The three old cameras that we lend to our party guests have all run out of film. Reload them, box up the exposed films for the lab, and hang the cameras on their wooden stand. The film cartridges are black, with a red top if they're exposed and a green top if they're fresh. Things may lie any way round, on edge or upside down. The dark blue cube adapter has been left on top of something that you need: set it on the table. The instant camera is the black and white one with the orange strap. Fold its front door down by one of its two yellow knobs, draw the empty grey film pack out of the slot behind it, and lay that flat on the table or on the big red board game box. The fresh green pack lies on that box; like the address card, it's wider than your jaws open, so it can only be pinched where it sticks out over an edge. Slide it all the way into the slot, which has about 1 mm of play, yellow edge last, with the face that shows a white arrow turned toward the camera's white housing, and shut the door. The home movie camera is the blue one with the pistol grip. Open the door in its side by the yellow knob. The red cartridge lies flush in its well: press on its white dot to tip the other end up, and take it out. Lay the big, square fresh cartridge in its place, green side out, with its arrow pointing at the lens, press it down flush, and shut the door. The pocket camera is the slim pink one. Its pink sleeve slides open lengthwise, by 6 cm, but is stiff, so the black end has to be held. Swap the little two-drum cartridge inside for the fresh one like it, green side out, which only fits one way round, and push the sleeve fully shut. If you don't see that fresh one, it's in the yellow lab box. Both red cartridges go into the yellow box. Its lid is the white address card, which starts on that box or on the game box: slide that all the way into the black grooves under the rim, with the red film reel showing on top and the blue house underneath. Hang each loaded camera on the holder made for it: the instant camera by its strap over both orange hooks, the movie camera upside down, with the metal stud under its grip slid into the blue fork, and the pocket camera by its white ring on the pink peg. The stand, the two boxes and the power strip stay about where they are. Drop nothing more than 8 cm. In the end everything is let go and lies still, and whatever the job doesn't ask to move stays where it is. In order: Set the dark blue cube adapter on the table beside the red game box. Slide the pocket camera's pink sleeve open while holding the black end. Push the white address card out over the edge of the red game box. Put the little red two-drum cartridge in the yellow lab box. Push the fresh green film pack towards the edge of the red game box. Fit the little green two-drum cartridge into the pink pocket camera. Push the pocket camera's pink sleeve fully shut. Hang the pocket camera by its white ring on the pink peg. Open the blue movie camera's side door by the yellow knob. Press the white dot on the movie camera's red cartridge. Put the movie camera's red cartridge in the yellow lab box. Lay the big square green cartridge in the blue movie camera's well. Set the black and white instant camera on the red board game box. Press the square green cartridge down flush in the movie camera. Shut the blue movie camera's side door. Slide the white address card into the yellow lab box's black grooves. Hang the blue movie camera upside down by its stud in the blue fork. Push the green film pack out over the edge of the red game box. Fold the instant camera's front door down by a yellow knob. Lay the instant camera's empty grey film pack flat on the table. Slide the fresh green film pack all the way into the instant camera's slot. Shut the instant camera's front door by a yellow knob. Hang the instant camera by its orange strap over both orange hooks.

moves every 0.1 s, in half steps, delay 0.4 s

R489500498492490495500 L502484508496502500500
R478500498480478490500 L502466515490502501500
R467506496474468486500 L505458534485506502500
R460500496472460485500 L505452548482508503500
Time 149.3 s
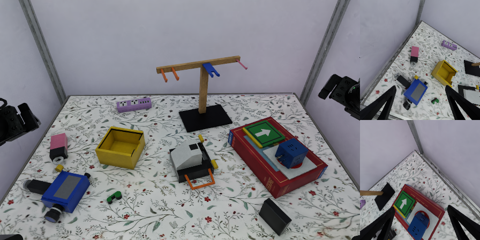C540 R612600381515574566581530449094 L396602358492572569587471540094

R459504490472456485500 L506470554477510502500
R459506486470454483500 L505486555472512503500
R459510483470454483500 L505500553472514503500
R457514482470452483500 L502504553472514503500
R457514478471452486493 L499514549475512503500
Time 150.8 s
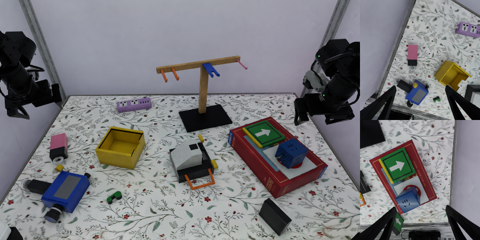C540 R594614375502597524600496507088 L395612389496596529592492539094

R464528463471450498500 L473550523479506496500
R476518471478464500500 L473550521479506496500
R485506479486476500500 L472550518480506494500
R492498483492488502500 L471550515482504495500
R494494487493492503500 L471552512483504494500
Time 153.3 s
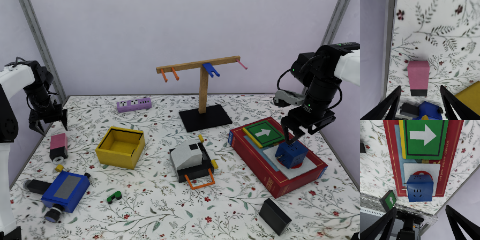C540 R585621368501600501589499545088 L383647405502600500594499535074

L502502497
hold
hold
hold
hold
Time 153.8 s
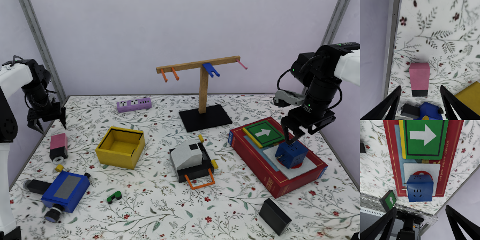C540 R585621368501600501589499545088 L382646406502600500594498535074

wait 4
R500500500499546502500 L501518498
R500500500499592502500 L499536497
R500500500498632503500 L499556497
R500500500498654503500 L498568496
R500500500498664503500 L496566502
R500500500498670503500 L496566507506498502500
R499500502500672504500 L495546508506498502500
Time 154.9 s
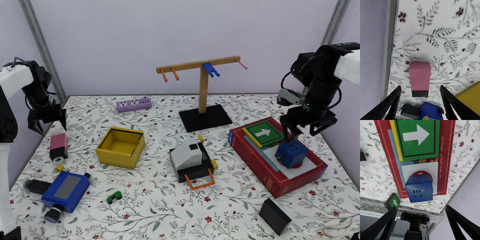C540 R586621368501600501597499526088 L382649404502600498594498535074

R499500502500674504500 L495530508506498502500
R499518502498628503500 L496516507506498502500
R499534502499584502500 L497514501
R500552500497544501500 L498514496
R501564498497524501500 L497510498
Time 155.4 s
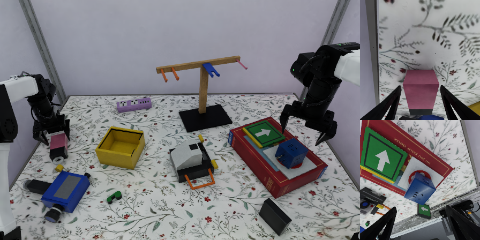C540 R586621368500600500579500439088 L382659403503600498594498535074

R501560503500514500500 L498504499
R500554504500508500500
R500544504500506500500 L496496502
R501532503 L497494501
R500532500 L498494499
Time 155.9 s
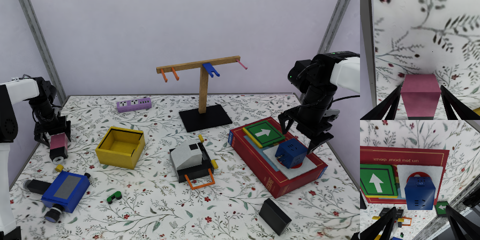C540 R586628367499600499546499411088 L382661404502600499594498535074

R502532497 L500494500
R502536494 L500494500
R503538492496504500500 L500492500
R502538494496504500500 L500492500
R502536494496504500500 L500492500
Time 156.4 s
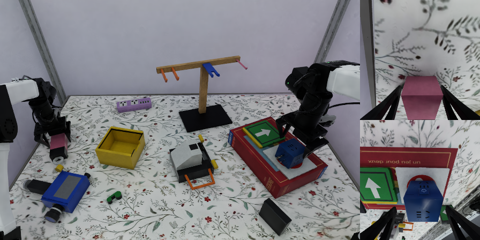C540 R586632369498600501544502410088 L382662404502600499594498535074

R503528495 L500492500
R503524495494504498500 L500492500
R503522492494502498500 L500492500
R504522490492502497500 L500494500
R504522490492502497500
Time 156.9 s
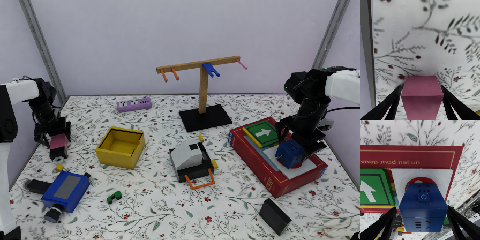C540 R586636369498600501544502410088 L382662404502600499594498535074

R504522490492502497500
R504520490494502498500
R503512492
R502504497
hold
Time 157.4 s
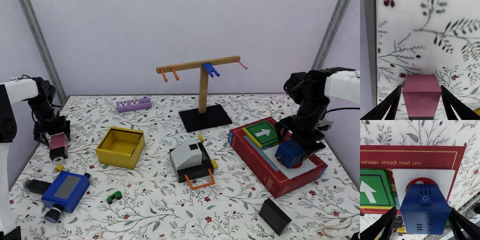C540 R586636369498600501544502410088 L382660404502600500594498535074

hold
hold
R503498499501500498460 L500500500
R503498499501500498460
R501498498501500498470 L500500500498500499460
R500498500501500498486 L499500502500500500460
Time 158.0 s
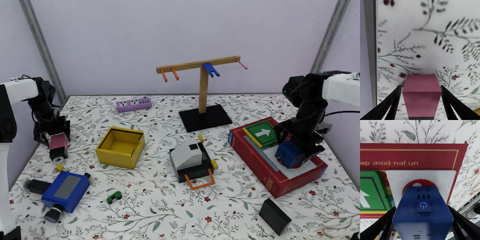C540 R586639368498600499543500410088 L382661404502600500594498535074

R501498498500500500486 L501500503500500500475
R503498499500500500486 L501500503500500500486
L501500503500500500486
L501500503500500500486
hold
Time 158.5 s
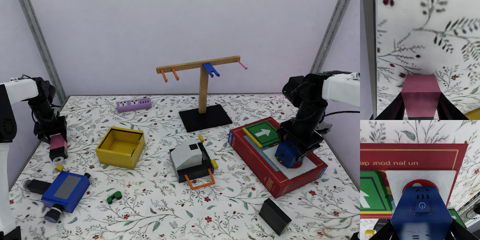C540 R586639368498600499543500410059 L382661404502600500594498535049

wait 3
R500476500 L499476502
R500452500 L499452502
R500428504503498499490 L500428500
R500408512506498499490 L502414497
R504406519507490500490 L510416495500502500490
R510412518506484499490 L519420493504504500490
R520426525504472498490 L534434498509508501490
R527440532502464497490 L545434507516510501490
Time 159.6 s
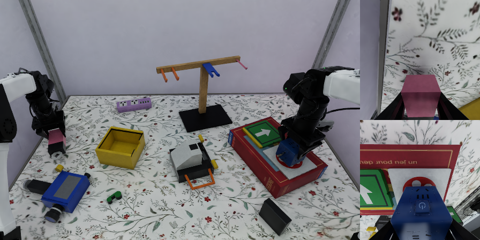C540 R586634368498600498543499410059 L382654406502600502594497535050

R539462539499454494490 L562430522525514502490
R545474545499448494490 L570430532531516503490
R547486546499442494490 L574438537534518503490
R547492549500438493490 L574450540535518501490
R547500549500438493490 L574462540533518500490
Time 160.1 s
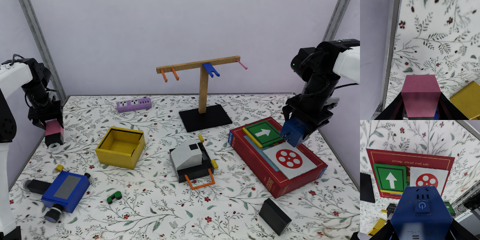C540 R587619375497600505555505417059 L385642407501600506595497532050

R549504550502436494490 L578464542536518499490
R551512551502436494490 L579462543537518497490
R553516550502438494490 L584458544540518497490
R553522550502438494490 L586452543544518495490
R553526550502440494490 L587450541544518495490
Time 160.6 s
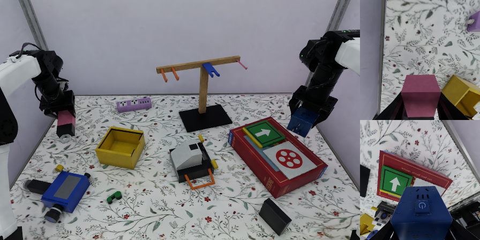C540 R594619383499600503576503435059 L397635412502598520597494522050

R553530548502442497490 L589448540545518493490
R554534549503442495490 L589446540545518493490
R553538548505446496490 L592448535544518490490
R552542549507448497490 L594446531544520490490
R549546550508452498490 L598442529545520488490
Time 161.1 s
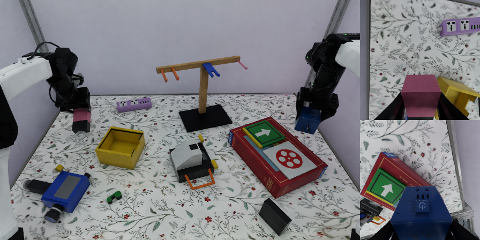C540 R603624391500600500593500463059 L411631416505593535599491510050

R547550549508454498490 L600436525546520487490
R542556546508460498490 L600434521547520485490
R537562538506464499490 L601432517548520483490
R531570529503472499490 L598430513548520483490
R525578521500476500490 L598428510547520482490
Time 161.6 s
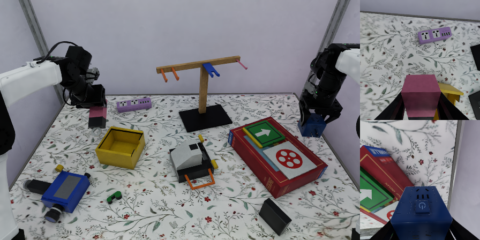C540 R612635396500600497600499493059 L428626418513585551599487496050

R519574515500484500490 L593426507547520482490
R515564514503488499490 L585428504545518481490
R514550516506492499490 L573434504540516482490
R513536517507494500490 L562436504537514483490
R513526517507496500490 L553438505534512484490
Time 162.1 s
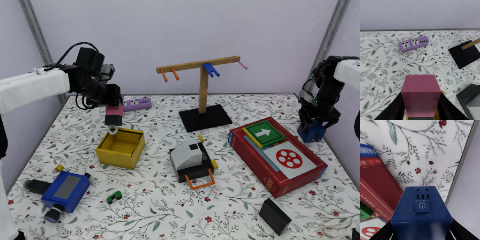C540 R616645398501600496600500507059 L443622416523576561597484483050

R511520516506498499490 L546444503530510486490
R510518514 L541446502527508487490
R510518511 L539448501526508486490
R509520508 L538450500525508487490
R508520505 L535452501525508487490
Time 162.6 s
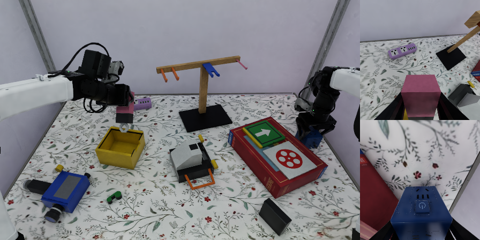C540 R616653399501600497599499511059 L452617415532567568595482474050

R508520505 L536450499525508487490
R508518505 L531452500524508489490
R508516505 L525454502521506490490
R508514505 L521456504521506490490
R508514505 L518458505518504490490
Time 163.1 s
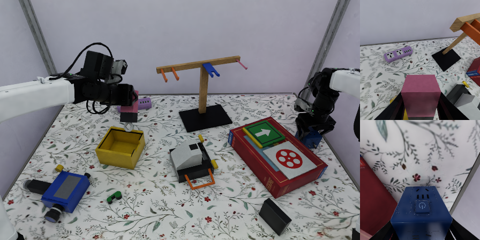C540 R617654399501600498599499511059 L456616414535563570594481471050

R508512505 L518460505518504490490
R507512504 L519460503518504490490
R507506504 L517460504517504492490
R502502504 L515466507514504492490
L511476509510502495490
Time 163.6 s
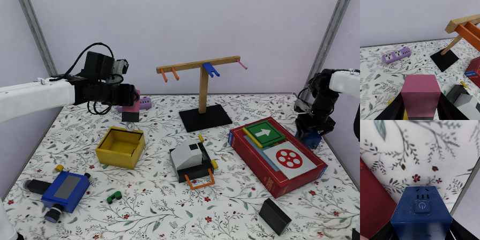C540 R617655400501600498599499511059 L458615414536561571593480469050

L504488509507502497490
L501498506
hold
L499506502
L497508501
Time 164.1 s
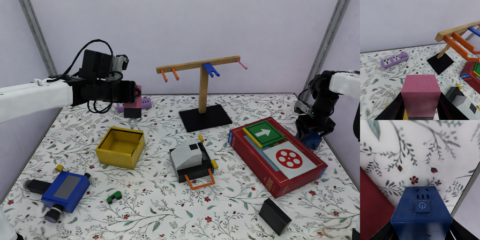C540 R618656400501600498599499512059 L460610414540555574592479466050

L497506501
L497506501
L497506501
L497506501
L497506501
L498506499
R499498502502500501520 L523496486507506497490
R499498502502500501520 L547484475514510492490
R499474502502500501518 L564472462521516490490
R498450499 L576450456529518485490
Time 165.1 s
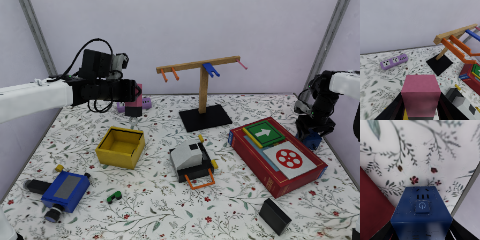C540 R618656400501600498599499512059 L460609414541553574591479465050

R498424499 L575426453533518481490
R497404498 L569414454538518477490
R489408495502502504500 L567414450537518476490
R480418494506502506500 L565418446537518476490
R466434502511504512500 L562424443535518475490
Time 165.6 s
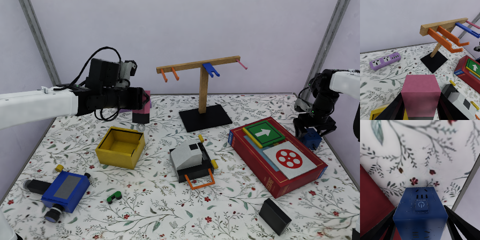C540 R618654402502600500599498512078 L469611408547550573588478458050

R454434516521506516500 L559424440533518474490
R441424534532508520500 L553424439533516474490
R435416546541510521500 L549422438532516473490
R424414553546508524500 L544422431532516473490
R418424555547508527500 L541420429530518472490
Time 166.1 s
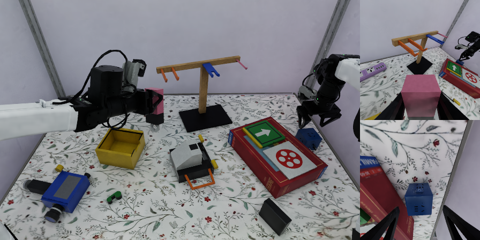C540 R618643404501600504599498511078 L481603397561532573580477444050

R415432552545506531500 L537420424531518470490
R416434554545504533500 L535420423529518469490
R414428554547502534500 L529422421529518469490
R412420553549500536500 L527424420526518469490
R407412550549498536500 L520424420526516469490
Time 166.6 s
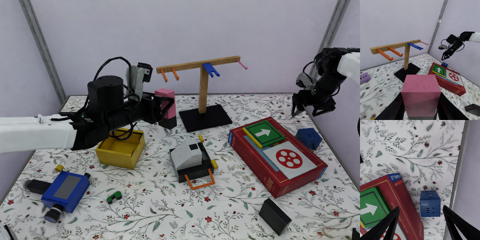C540 R610634411492597523600506507078 L491596385572515568570477432050

R405408546549496538500 L515426420526516469490
R404404539549494538500 L512428418525516468490
R405404534546492539500 L508430420525516468490
R405398527546490539500 L504432419523516467490
R402394523546486539500 L502432418523516467490
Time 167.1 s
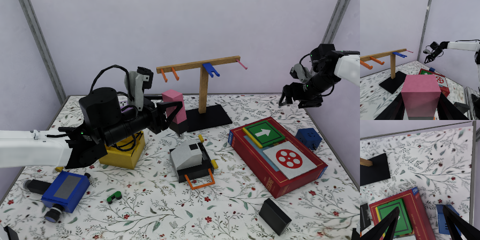C540 R598629419479588543598520508078 L497588370580497559558478421050

R403394512545484541500 L498432418522516469490
R402390504545482541500 L496432417520516468490
R403390496544478540500 L493432417520516468490
R402386490545476538500 L492432419520516468490
R403386481543474537500 L493434425518516469490
